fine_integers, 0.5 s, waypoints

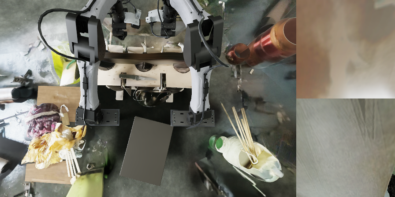R 448 -105 478, 5 -3 -100, 100 -3 5, 94. L 444 122 458, -9 0 -100, -100 -1 9, 93. Camera -2 -11 1192, 13 0 -99, 1 -100 0
44781,-10509,47778,22121,21509,188,9365,44419,12206,45766,21866,-21634,-917,9279

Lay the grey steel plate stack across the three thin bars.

44173,-11110,48833,22068,21479,-285,9392,44888,11579,48542,21591,-21897,-155,9372
